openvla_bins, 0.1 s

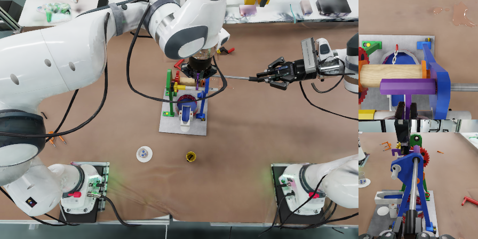R 319 -165 695, -86 8 50, 9 -95 30, 16. L 74 -157 704, 3 32 95, 100 7 -5, 7. Camera 930, -3 -33 -94

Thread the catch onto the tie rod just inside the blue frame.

125 128 128 128 128 128 1 128 128 127 128 128 128 0
